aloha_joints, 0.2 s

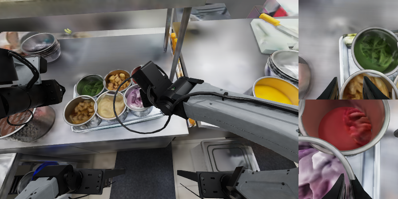R joints 49 96 67 -27 18 25, 316 2 120, 58 19 -79, 31 -95 0, 9. L joints 4 54 54 -49 -5 -6, 267 314 208, 64 13 -76, 21 -98 0, 32. Camera 56 0 551, 47 2 -88, 2 -100 -1
[0.068, 0.950, 0.940, -0.854, -0.093, -0.105, 0.33, 0.850, 1.677, 1.169, -0.479, 0.317, 0.443, 0.09]

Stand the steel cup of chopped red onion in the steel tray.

[0.068, 0.950, 0.940, -0.854, -0.093, -0.105, 0.33, 0.847, 1.697, 1.125, -0.417, 0.325, 0.447, 0.00]
